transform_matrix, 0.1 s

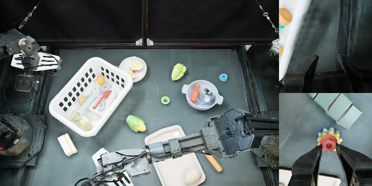R -125 90 44, 0 2 -100, 75 66 1, 23. L 207 347 137, 6 1 -100, 6 100 1, 35. Camera -222 7 851, 44 1 -90, 1 -100 -1
right matrix: -0.656 0.755 -0.002 -0.125 0.754 0.656 0.016 0.090 0.014 0.009 -1.000 0.044; gripper: 0.023
left matrix: -0.996 0.060 0.059 0.207 0.060 0.998 0.005 0.347 -0.059 0.009 -0.998 0.137; gripper: 0.035

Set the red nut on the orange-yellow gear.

right matrix: -0.653 0.757 0.001 -0.120 0.757 0.653 0.003 0.087 0.002 0.003 -1.000 0.039; gripper: 0.009
left matrix: -0.996 0.060 0.059 0.206 0.061 0.998 0.004 0.346 -0.059 0.008 -0.998 0.137; gripper: 0.036
